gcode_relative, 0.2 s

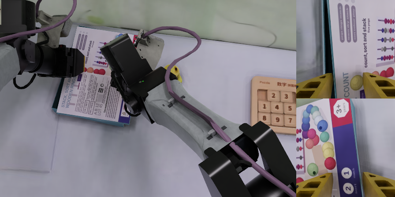R 398 73 49, 52 19 -83, -13 -95 -29, 34. L 407 214 53, 36 -35 -86, -8 -93 35, 35. Camera 56 -2 817, 35 4 -94, 11 -99 0

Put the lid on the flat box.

T1 G91 G1 X-0.5 Y0.1 Z-0.5 A0.2 B0.0 C0.0 S34.3
T2 G91 G1 X-0.1 Y-0.5 Z0.3 A0.0 B0.0 C0.0 S34.3
